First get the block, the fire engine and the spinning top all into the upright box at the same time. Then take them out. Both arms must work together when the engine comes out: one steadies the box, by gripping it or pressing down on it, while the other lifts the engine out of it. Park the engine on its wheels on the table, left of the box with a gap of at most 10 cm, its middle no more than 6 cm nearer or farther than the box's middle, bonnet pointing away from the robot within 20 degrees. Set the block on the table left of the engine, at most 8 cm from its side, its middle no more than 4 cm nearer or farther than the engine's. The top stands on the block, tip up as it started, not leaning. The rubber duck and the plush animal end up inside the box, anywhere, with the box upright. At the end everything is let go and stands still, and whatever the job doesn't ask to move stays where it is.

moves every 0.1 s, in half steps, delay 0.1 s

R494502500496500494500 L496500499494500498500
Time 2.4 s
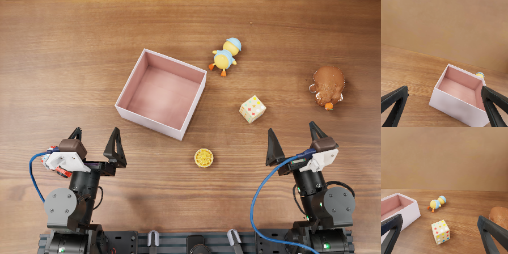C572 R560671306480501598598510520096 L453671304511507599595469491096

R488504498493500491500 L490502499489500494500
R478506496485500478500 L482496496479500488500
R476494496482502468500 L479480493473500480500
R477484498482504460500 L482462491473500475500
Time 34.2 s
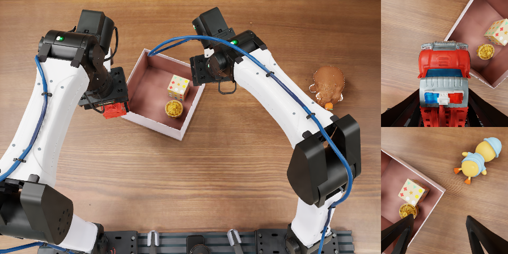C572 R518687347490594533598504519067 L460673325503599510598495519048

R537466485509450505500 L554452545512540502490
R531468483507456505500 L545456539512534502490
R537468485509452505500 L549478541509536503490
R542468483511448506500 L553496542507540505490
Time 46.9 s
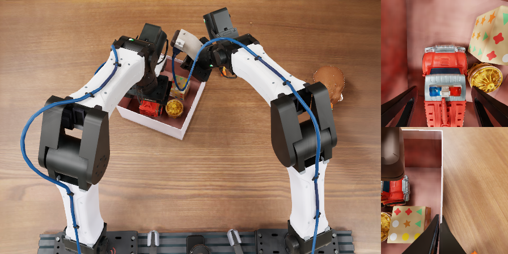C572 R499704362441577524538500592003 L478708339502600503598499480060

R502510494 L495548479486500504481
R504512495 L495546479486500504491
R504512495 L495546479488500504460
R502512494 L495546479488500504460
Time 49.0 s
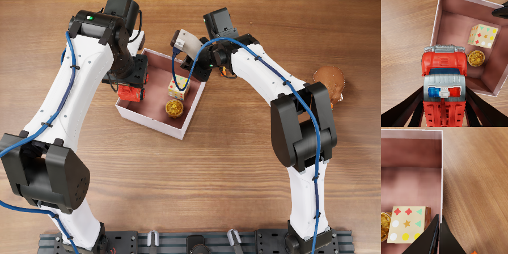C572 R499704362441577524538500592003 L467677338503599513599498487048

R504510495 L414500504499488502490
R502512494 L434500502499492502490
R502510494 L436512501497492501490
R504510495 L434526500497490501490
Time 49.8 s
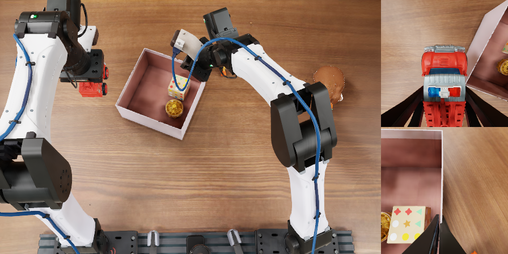C572 R499704362441577524538500592003 L442680341500599514600500501048

R504510495 L470586489482496498490
R502512494 L477592488480498497490
R502510494 L487590489482498498490
R502512494 L489590490482498498490
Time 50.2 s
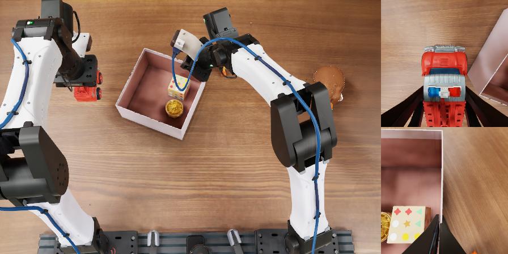C572 R499704362441577524538500592003 L438689341499599511600500503048

R502512494 L490586486482498498490
R504510495 L488578485484498497490
R502510494 L491566484486498497490
R502512494 L493562485486498497490
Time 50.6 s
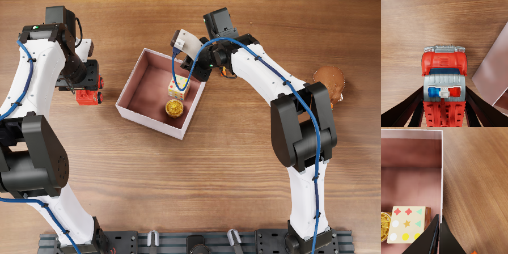C572 R499704362441577524538500592003 L436695341500600508600500504048

R502512494 L496560486486498497490
R504512495 L497562484486498497490
R504512495 L498562482484498497490
R502512494 L498562482484498497490
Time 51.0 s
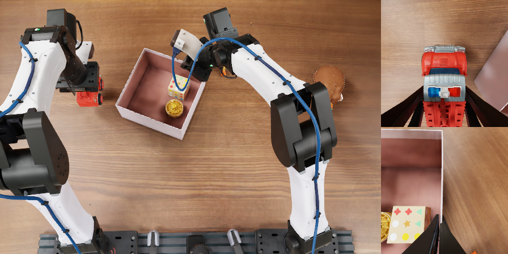C572 R499704362441577524538500592003 L436698341500600507600500504048

R502510494 L497558484486498497490
R502510494 L497552484488498498490
R502512494 L498546482488498498490
R504510495 L498544482488498498490
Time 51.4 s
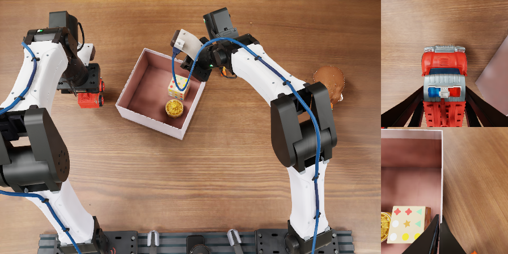C572 R499704362441577524538500592003 L436700341500600506600500504048

R504510495 L497544484488498498490
R502510494 L497544484488498498490
R502510494 L497542484488498498490
R502512494 L497542484488498498490
R502510494 L497542484488498498490
R502512494 L497542484488498498490
R504512495 L497542484488498498490
R502512494 L499536485490498499490
R502510494 L499522491494500498490
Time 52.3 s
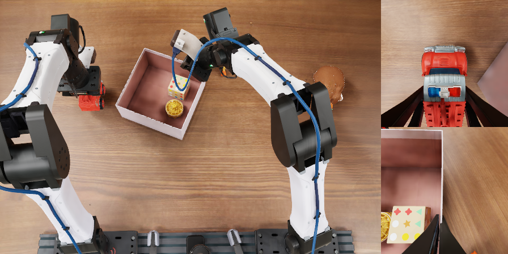C572 R499704362441577524538500592003 L436704340500600501600500504048

R502510494 L499508497
R502510494
R502512494
R502510494
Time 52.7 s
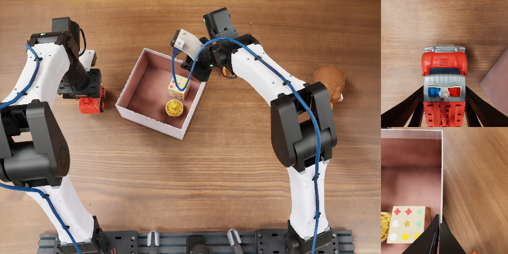C572 R499704362441577524538500592003 L436705340500600501600500504048

R502510494
R502510494
R502510494
R502510494
R502510494
R502510494
R502510494
R502510494
R502510494
R502510494498500499518 L502500501
R503510497498500499518 L501498503498498499490
R504510495498500499528 L503502503
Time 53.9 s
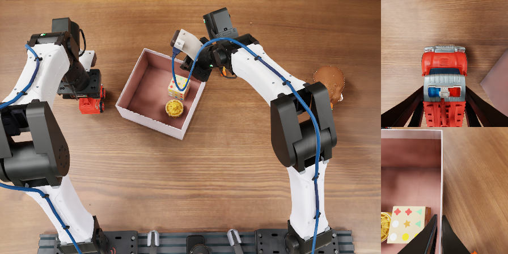C572 R499705361441577524538501592013 L436705339500600500600500504048

R501504496498500499517 L502504507496496499490
R501490496502500501508 L502502507
R503478497 L501502509
R503450497509502505500 L502494513
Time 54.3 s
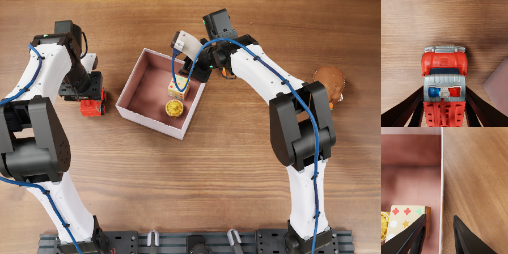C572 R499706361441577523538501592035 L436708339501600497600499504048

R501418498514502509500 L500492511
R501400498518504510500 L500492511
R507378505515512512500 L500492511502496501531
R512370508512518513500 L500494511502496501531
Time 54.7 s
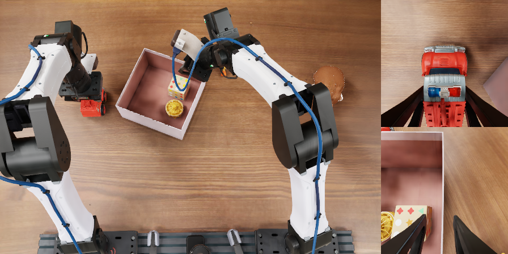C572 R499700361440575527540499592035 L436708339501600497600499504052

R525396513499530510512 L500492511502498501525
R537420522488540509512 L500492511
R542430532485548507513 L500482511
R548434538485552507508 L500472511506496500500
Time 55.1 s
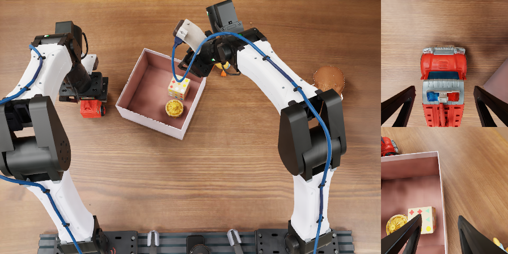C572 R501693361443577528552508585051 L436709339501600496600499504077

R551438541487554506512 L502442513510498501500
R552448540487554506508 L503414516515498501500
R542454532492544506500 L503408520516498502500
R540458531492540504508 L522396529523502502500
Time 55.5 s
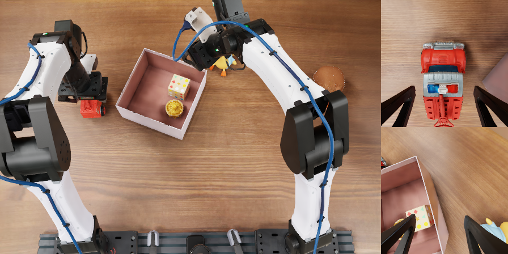C572 R506690365448579532568516572062 L436706338501600495600499504077

R541460529490540503508 L541392529523504502500
R540464531492540504500 L546398525523506502500
R542474532492540504508 L567408528521510501496
R543482528490542503508 L577418527519510500500
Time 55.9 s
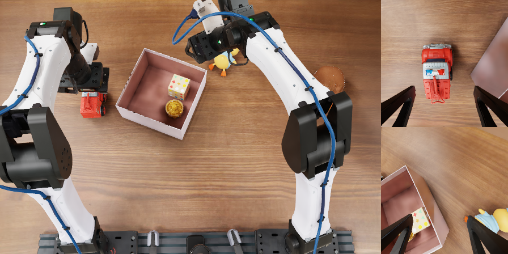C572 R509687367453581535579521558072 L440696340500600500600500500076

R545484529489542502500 L586424528520512498500
R544482531490542503500 L591428526518512498500
R544482532492542504500 L591432524516512497500
R544482531492544504500 L593436524516512497500
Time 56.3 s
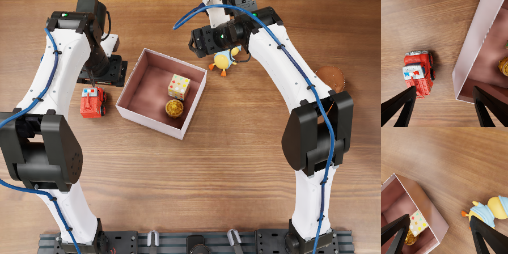C572 R513686369458583537587525542077 L453689343501600505600500491074

R538482524495534502500 L565454519513506498500
R538482524495534502500 L564464516510506497495
R540482525495536502500 L571466515508508496495
R543482528495540502500 L584462521510510497500
